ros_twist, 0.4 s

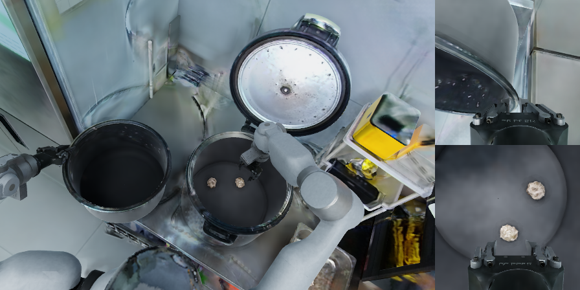R 554 -203 147, -1 1 -100, 65 76 1, 54. L 422 445 223, 78 -15 -61, 10 99 -12, 18. Camera -1 -4 1196, 53 -5 -85, 22 -96 19

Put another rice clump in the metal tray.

right_twist: {linear: {x: -0.003, y: -0.002, z: -0.036}, angular: {x: -0.01, y: 0.00, z: 0.00}}
right_gripper: {position: 0.055}
left_twist: {linear: {x: 0.000, y: 0.000, z: 0.000}, angular: {x: 0.00, y: 0.00, z: 0.00}}
left_gripper: {position: 0.000}
